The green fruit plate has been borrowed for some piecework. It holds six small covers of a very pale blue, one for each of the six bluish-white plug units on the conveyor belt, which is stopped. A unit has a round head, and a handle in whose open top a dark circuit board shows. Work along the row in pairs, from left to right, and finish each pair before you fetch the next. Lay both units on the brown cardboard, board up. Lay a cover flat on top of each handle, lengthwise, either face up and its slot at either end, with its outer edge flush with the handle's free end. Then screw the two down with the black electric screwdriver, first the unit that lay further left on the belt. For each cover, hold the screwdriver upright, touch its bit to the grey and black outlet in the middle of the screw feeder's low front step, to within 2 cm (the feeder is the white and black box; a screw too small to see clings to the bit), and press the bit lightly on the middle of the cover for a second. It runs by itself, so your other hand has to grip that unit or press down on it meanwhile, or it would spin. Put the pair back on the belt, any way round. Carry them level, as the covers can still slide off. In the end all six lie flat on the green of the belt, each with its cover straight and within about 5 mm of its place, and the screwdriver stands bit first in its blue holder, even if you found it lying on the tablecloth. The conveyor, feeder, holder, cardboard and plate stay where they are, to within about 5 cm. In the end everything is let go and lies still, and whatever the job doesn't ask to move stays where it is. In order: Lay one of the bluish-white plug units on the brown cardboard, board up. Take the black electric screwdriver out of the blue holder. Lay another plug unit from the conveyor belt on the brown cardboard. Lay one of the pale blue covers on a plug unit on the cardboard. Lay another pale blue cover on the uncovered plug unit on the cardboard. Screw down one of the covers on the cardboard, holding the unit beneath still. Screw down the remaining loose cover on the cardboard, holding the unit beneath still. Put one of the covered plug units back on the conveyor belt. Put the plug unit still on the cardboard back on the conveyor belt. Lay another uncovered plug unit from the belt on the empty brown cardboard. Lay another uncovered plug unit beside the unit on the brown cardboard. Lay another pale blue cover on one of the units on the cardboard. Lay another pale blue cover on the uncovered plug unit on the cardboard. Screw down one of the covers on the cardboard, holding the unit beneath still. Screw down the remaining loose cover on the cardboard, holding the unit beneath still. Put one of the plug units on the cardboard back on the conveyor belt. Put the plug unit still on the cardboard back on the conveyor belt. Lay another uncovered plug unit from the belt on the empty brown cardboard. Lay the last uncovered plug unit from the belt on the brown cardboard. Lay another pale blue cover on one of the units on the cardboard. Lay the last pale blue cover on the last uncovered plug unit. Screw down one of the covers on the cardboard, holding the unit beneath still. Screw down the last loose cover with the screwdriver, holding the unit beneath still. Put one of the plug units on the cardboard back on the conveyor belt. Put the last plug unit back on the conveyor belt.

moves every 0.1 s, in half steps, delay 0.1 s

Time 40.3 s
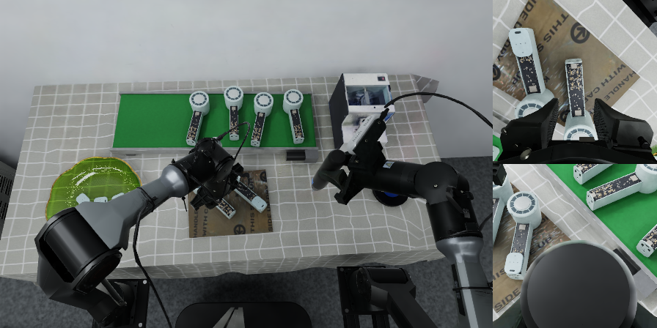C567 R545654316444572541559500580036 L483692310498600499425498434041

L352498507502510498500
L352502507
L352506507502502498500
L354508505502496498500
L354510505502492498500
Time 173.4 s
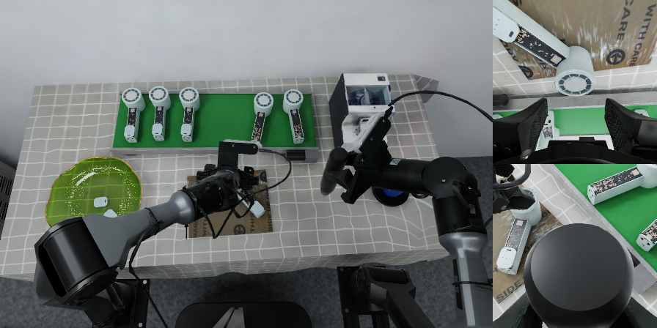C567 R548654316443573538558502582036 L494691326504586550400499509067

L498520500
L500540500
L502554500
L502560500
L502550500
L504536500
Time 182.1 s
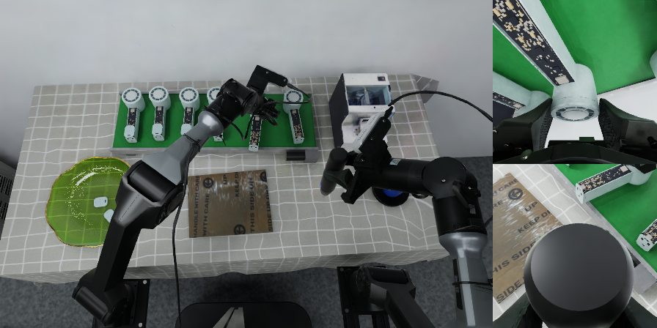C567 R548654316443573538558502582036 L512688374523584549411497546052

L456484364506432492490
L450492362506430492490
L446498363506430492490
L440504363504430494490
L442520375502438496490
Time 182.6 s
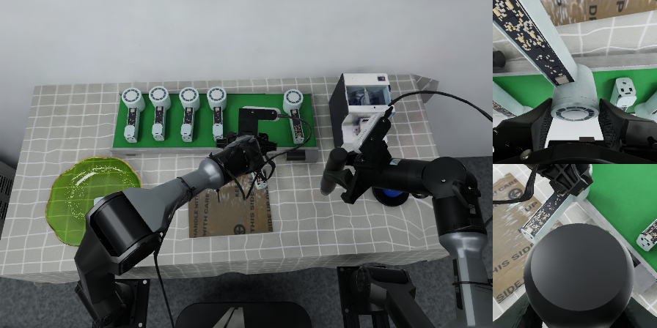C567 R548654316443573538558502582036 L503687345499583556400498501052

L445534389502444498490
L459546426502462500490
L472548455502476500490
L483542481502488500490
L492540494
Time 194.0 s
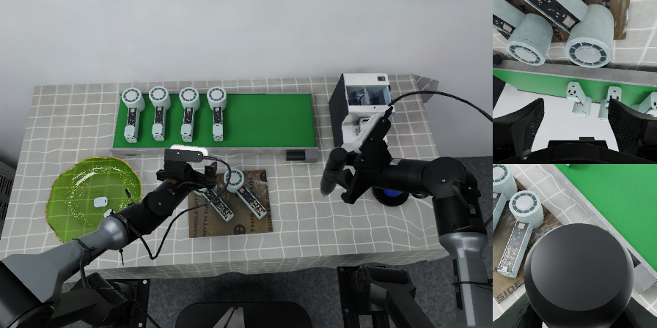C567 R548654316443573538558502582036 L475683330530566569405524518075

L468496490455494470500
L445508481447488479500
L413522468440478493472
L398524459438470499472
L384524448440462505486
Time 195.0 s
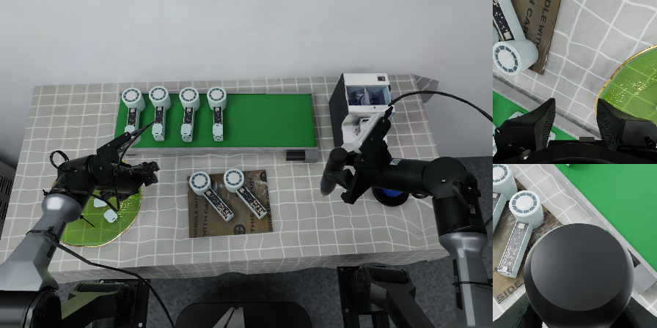C567 R548654316443573538558502582036 L439689316516596521414524455048

L381520428461452520500
L391530435465458518500
L420550452477474511500
L446568463484488505500
L469560477492496502500
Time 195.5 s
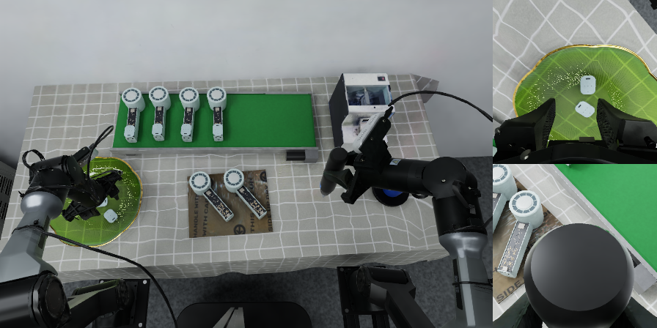C567 R548654316443573538558502582036 L416694304500600501430501429048

L480544489
L490524494
L496514496
L498510496
L500508494
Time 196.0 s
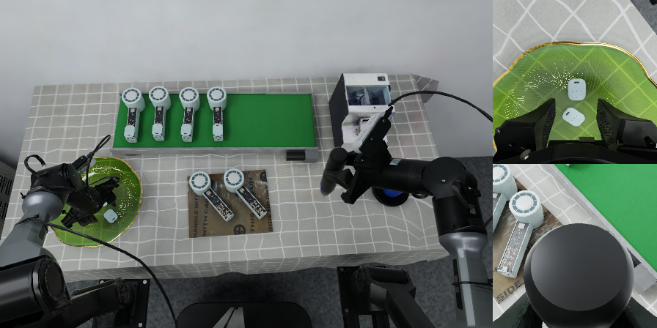C567 R548654316443573538558502582036 L413700303499600500431499428048

L500508494
L500508494
L500508494
L500508494
L500508494
L500506496
L500504498
L502502498
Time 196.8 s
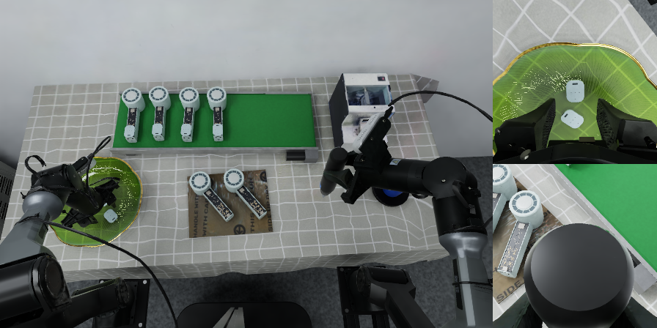C567 R548654316443573538558502582036 L413701302499600499431499428048

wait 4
L502516500
L500534500
L500544500
L500546502
L502538504
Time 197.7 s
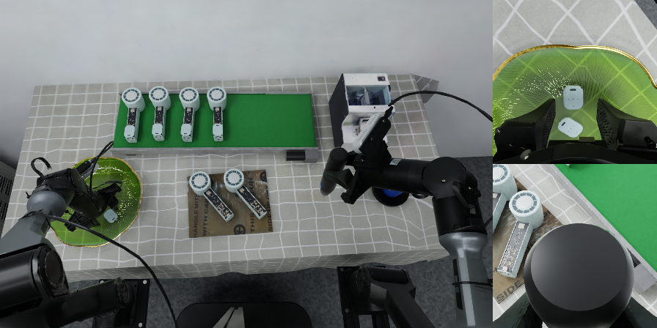C567 R548654316443573538558502582036 L413707301499600499431498428048

L502530504
L502526504
L504526502
L504516502
L504512500
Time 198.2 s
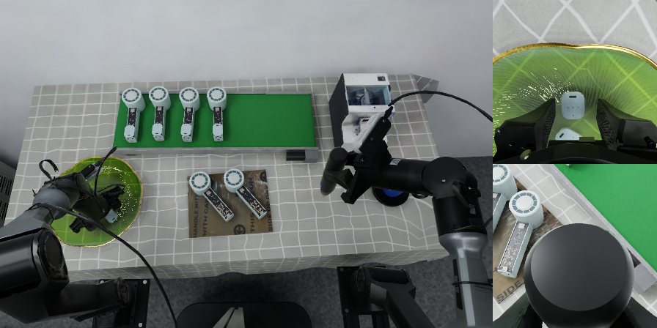C567 R548654316443573538558502582036 L412712302499600499431498428048

L504508500500500498468
L504506500500500498468
L500504496498500498482
L500504492496500500491
L500500492496500500491
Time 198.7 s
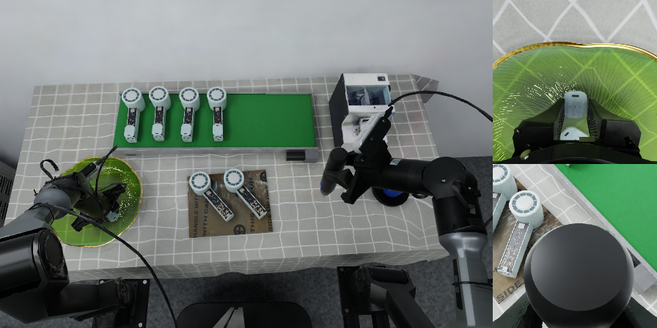C567 R548654316443573538558502582036 L413712303499600501430500428026

L500498492496500500491
L500472490
L500448492
L516416495498502500490
L534396500500506500490
L580424502500516500490
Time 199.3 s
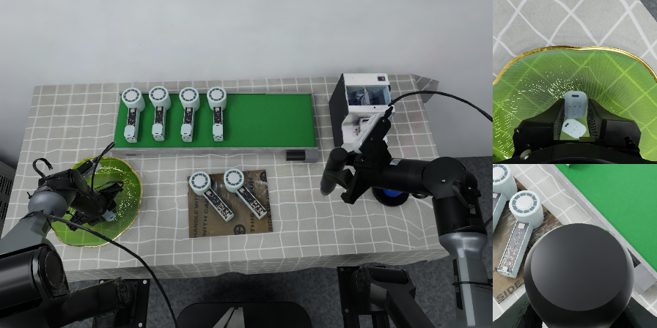C567 R548654316443573538558502582036 L414704302499600500429500429026

L622458502498524500490
L646484501498526498490
L652488503500526498490
L652488505500522500490
L652490507500518500490
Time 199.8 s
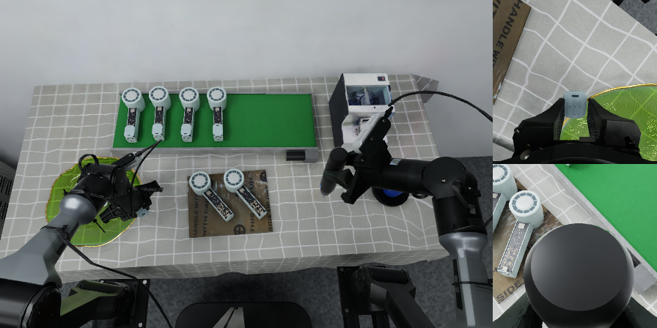C567 R548654316443573538558502582036 L441697303500600501417500444026

L652492505500510500490
L652492505500506500490
L652490503498498500490
L650490503498492500490
L650492501498486500490
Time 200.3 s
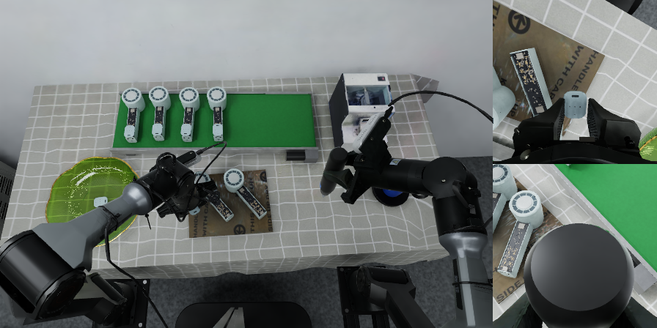C567 R548654316443573538558502582036 L473697305501600501413501451026

L650492501498482500490
L642492501498478500490
L638492501498476502490
L606498499500480502490
L578506498500484502490
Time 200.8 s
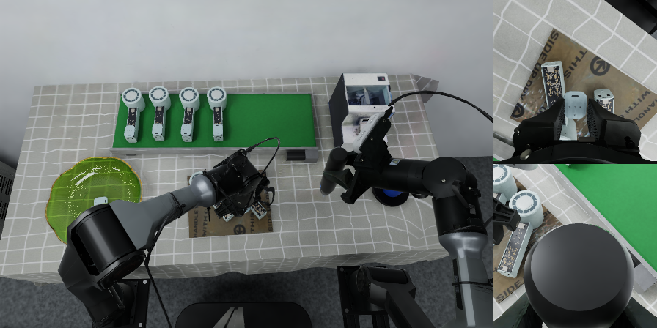C567 R548654316443573538558502582036 L504697306502600500419502441026

L540506498500490504490
L516500499500494504490
L502494498
L500492498
L500492498
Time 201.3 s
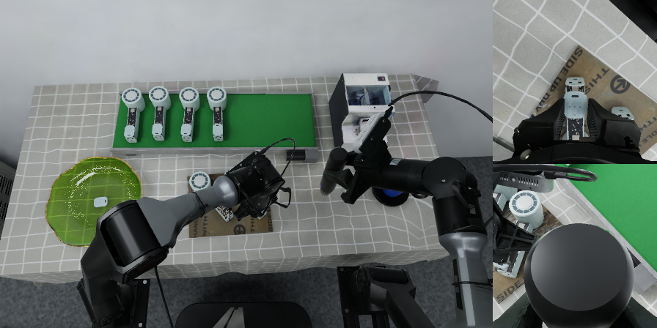C567 R548654316443573538558502582036 L511700306501600501423501437026

L500492498
L500492498
L500492498
L500492498
L500492498
L500494500
hold
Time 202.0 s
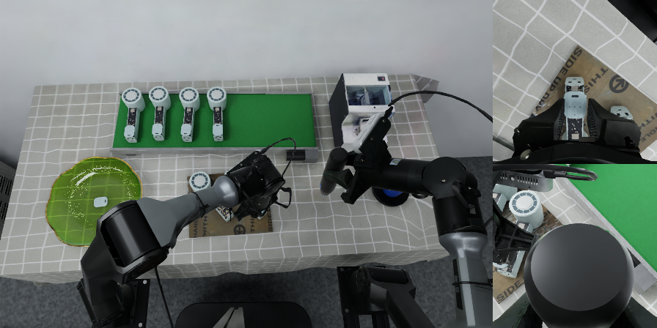C567 R548654316443573538558502582036 L511699306500600501423501436026

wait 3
L502508500
L504518500
L504522500
L506524500
L504518500
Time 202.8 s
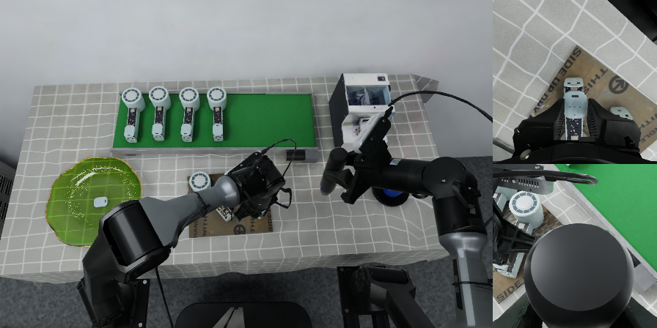C567 R548654316443573538558502582036 L511700306499600500423499436026

L502514500
L500510500
L500510500
L500510498
L500508498
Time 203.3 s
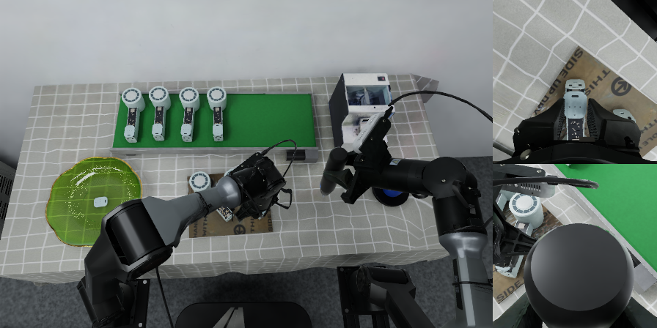C567 R548654316443573538558502582036 L512701306500600500423500436026

L500508498
L500506500
L500506500
L500506500
L500506500
L500506500
L500504500
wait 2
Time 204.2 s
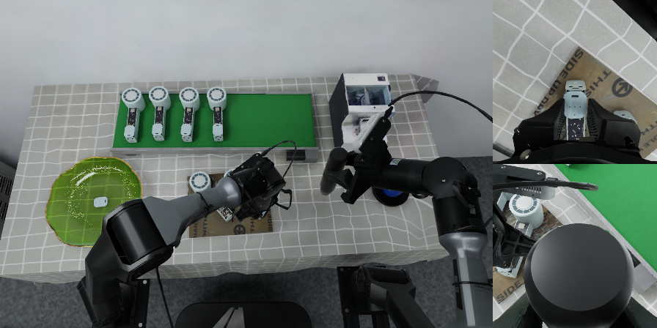C567 R548654316443573538558502582036 L512702306500600500423500436026

hold
L498502500498500500517
L498502498498500500517
L498500500500500500510
L500500500
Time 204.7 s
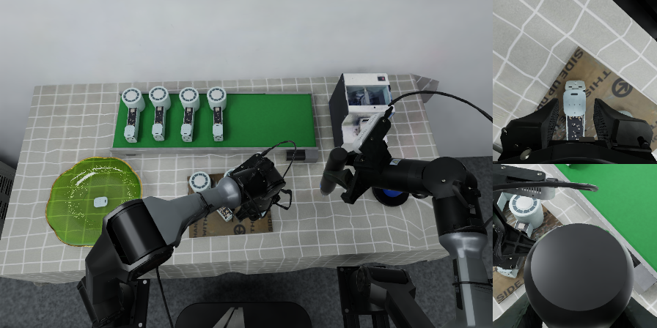C567 R548654316443573538558502582036 L512702306500600500423500436041

L494476500
L488450499
L444440503500494500500
L402436507500490500500
L365452510498486500506
L347468509498482502506
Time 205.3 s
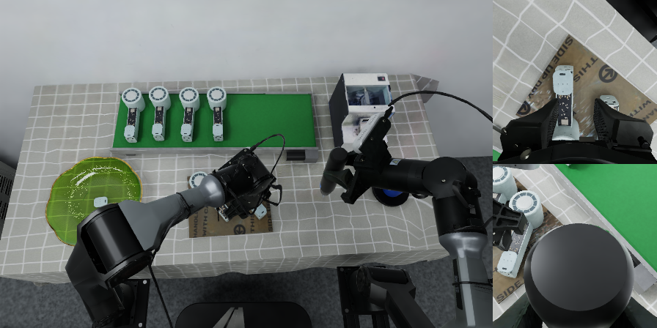C567 R548654316443573538558502582036 L503694306501600501425501433042

L345484509498478502500
L349492509500474500500
L351496511500468498500
L351498511502464496500
L353502511502458496500
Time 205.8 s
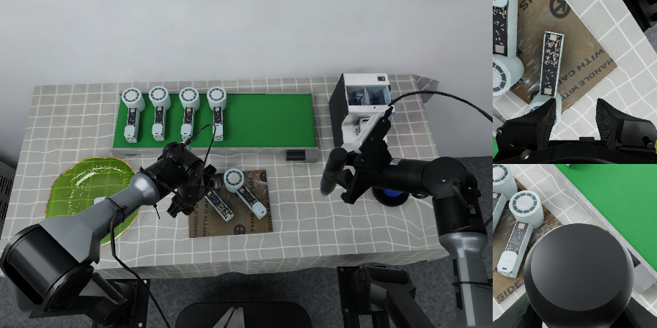C567 R548654316443573538558502582036 L469692308498600499440498420046

L353506511502456496500
L353510511502450496500
L351512511502446498500
L351512509502444498500
L351512509502444498500
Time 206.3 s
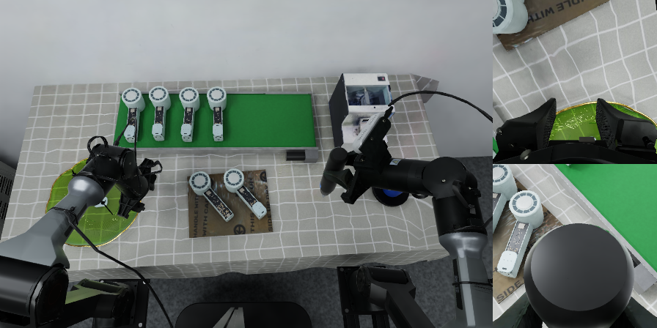C567 R548654316443573538558502582036 L437694310498600499472498404046

L359520509502446498500
L365532510502450498500
L391534511502462498500
L413530512502472498500
L449514514504484498500
